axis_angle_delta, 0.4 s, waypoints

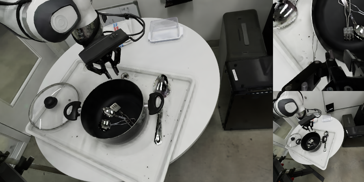R 607 -50 161, -7 -7 -99, -88 46 3, 24. Camera 358 -449 615, 38 48 -79, 48 -83 -27

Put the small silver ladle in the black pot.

position: 6.4 2.4 -4.9; rotation: -0.68 0.13 -0.72 6.5; gripper: 2.5
